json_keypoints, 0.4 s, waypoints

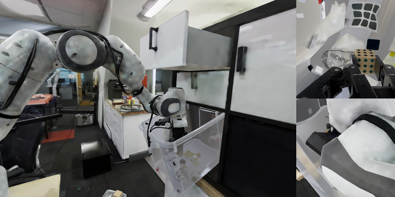R 707 26 137, 11 -1 -99, 97 22 11, 28. Camera 235 -459 521, 48 86 -15, 87 -49 2
{"arm": {"points": [693.8, 27.2, 256.5, 684.2, 20.2, 134.7, 730.7, 30.9, 139.9]}}

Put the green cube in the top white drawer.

{"arm": {"points": [646.2, 32.1, 286.4, 649.1, 29.2, 166.0, 668.2, 34.9, 168.0]}}
